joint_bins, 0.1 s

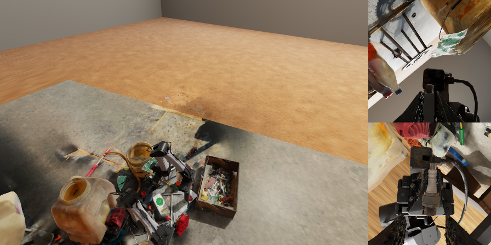R joints 7 128 21 67 -63 97, 258 -46 301, 23 92 -32, -73 -5 -68, 37. L joints -18 140 29 76 51 -106, 280 -1 265, 25 -90 -35, 75 -4 66, 11. Camera -241 499 1572, 27 -72 -64, -94 -35 0

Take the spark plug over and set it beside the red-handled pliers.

128 128 128 127 128 128 97 128 128 128 128 128 128 0
